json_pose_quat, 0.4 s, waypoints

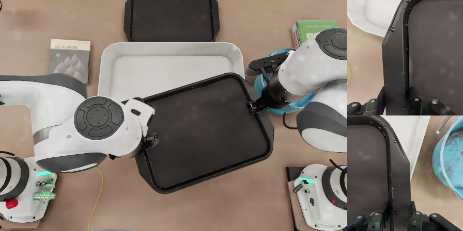R 224 -262 194, 0 2 -100, 33 -94 -1, 37. L 88 110 197, 0 -3 -100, 35 -94 3, 38. Camera 1 3 860, 28 1 -96, 2 -100 0
{"right": {"position": [0.224, -0.262, 0.194], "rotation": [0.008, -0.986, -0.169, -0.004], "gripper": 0.037}, "left": {"position": [0.088, 0.110, 0.197], "rotation": [0.015, 0.984, 0.177, -0.003], "gripper": 0.038}}

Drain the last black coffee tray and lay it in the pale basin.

{"right": {"position": [0.300, -0.271, 0.192], "rotation": [0.002, -0.975, -0.224, -0.003], "gripper": 0.000}, "left": {"position": [0.122, 0.084, 0.190], "rotation": [-0.001, 0.974, 0.225, -0.002], "gripper": 0.000}}
